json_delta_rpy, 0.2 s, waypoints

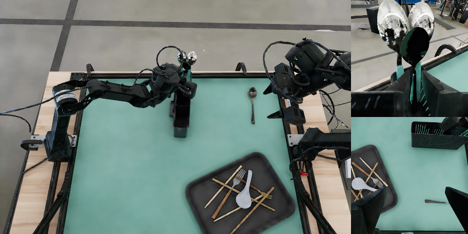R 78 -266 296, -1 53 -85, 100 0 -2, 80. L 296 -7 134, 75 -53 -40, -53 -84 11, 15. Camera -298 21 1016, 42 0 -91, 0 -100 -1

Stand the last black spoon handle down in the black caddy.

{"right": {"position": {"x": -0.1, "y": -0.1, "z": 0.1}, "rotation": {"roll": 0.0, "pitch": 0.0, "yaw": 0.1}}, "left": {"position": {"x": -9.8, "y": 6.7, "z": 8.7}, "rotation": {"roll": 0.1, "pitch": -0.2, "yaw": -0.1}, "grip": 0.24}}
